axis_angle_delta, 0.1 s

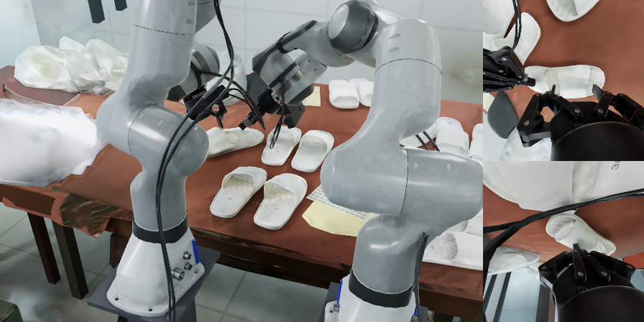R 592 274 65, 0 67 -74, -100 0 0, 0. L 498 353 66, 20 -16 -97, -75 61 -26, 88. Camera -693 -231 792, 79 31 -53, 37 -93 -1

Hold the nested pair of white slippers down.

right position: 0.1 0.0 -0.5; rotation: 0.96 -0.25 0.16 0.3; gripper: 0.0
left position: 0.3 0.0 -0.9; rotation: 0.26 -0.59 0.76 0.1
